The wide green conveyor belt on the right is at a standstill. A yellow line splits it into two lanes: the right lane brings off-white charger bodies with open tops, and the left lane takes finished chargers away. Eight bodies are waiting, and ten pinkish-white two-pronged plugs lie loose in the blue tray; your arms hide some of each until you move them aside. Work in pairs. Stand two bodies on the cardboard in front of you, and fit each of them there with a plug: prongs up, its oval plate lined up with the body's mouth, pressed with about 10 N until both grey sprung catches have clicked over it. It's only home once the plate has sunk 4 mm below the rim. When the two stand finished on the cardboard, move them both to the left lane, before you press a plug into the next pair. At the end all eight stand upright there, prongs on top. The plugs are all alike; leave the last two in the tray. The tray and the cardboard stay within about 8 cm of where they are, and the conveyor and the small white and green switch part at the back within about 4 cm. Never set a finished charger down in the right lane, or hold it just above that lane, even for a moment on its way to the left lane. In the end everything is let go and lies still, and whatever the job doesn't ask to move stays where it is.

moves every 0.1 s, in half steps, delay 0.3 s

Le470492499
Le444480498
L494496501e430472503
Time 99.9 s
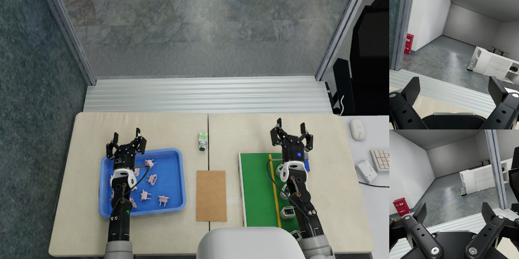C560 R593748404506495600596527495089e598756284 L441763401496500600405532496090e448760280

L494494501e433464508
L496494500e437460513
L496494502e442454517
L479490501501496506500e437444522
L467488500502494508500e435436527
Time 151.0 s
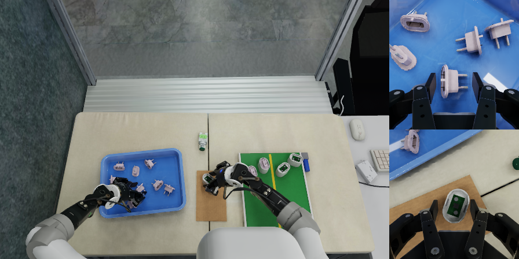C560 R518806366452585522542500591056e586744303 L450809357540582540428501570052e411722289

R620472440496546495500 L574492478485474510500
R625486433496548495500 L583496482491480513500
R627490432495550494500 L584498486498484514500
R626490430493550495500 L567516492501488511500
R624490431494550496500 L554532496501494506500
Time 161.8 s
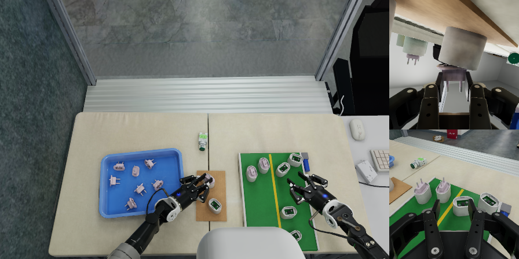C560 R596782361453542578586501551049e639735259 L519799366572519567569474433031e450762278

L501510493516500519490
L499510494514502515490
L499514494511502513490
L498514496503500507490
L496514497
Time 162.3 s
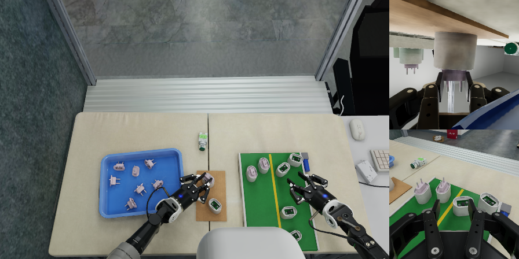C560 R596782361453542578586501551049e639735259 L519800367569519570572494431031e450761278

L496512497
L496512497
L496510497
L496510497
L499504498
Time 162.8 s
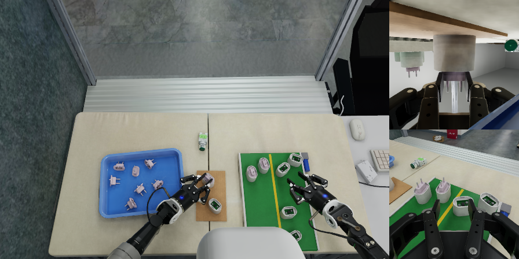C560 R596782361453542578586501551049e639735259 L519801366569518570572499430031e450761278

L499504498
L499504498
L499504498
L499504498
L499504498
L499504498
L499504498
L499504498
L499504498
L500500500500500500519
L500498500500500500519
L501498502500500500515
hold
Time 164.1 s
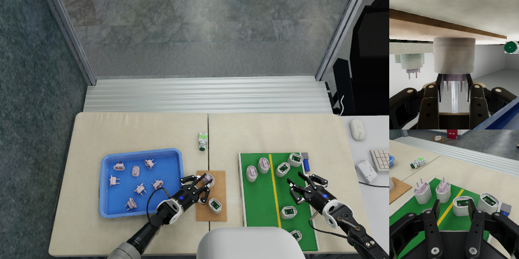C560 R596782361453542578586501551049e639735259 L519802366568519570572499430031e450761278

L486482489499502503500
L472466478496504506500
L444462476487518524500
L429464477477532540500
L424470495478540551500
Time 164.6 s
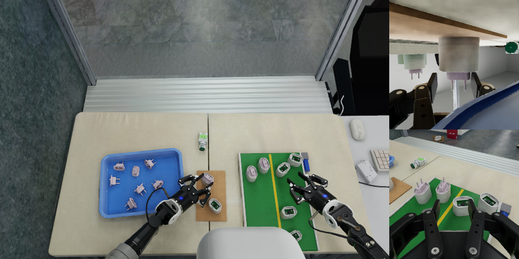C560 R596782361453542578586501551049e639735259 L518800364569523569571500429048e446760278

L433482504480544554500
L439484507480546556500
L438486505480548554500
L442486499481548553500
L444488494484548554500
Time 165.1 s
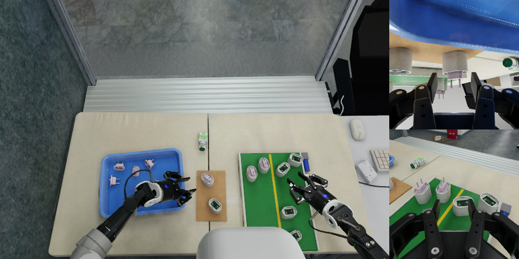C560 R596782361453542578586501551049e639735259 L501799357568565535542504409048e430747286

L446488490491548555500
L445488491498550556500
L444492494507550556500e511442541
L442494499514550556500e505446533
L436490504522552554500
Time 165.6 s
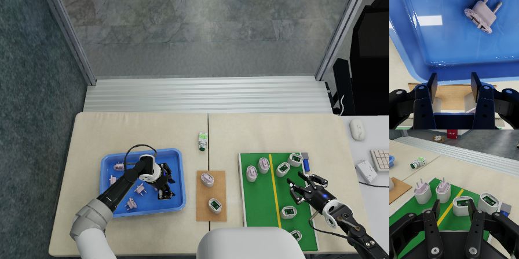C560 R596782361453542578586501551049e639735259 L482801352529596498498499400048e432732302

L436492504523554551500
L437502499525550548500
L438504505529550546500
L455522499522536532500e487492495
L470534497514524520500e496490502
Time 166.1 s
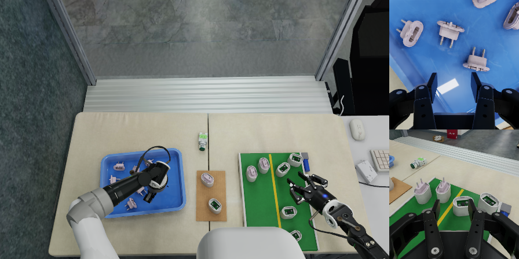C560 R596782361453542578586501551049e639735259 L464801352478597512453501412048e433723307

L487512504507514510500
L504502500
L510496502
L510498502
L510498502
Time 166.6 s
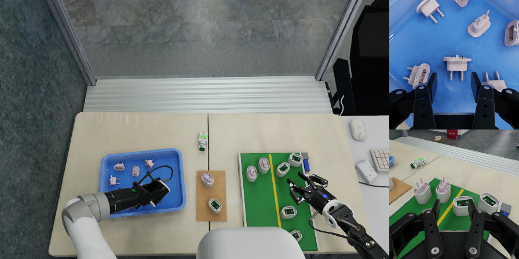C560 R596782361453542578586501551049e639735259 L453806352462586533433499425048e430722306

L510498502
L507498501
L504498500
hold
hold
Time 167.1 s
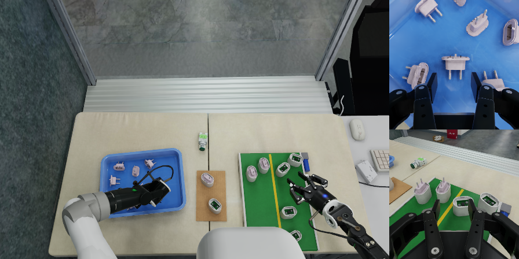C560 R596782361453542578586501551049e639735259 L453806352462587533433499426048e430722306

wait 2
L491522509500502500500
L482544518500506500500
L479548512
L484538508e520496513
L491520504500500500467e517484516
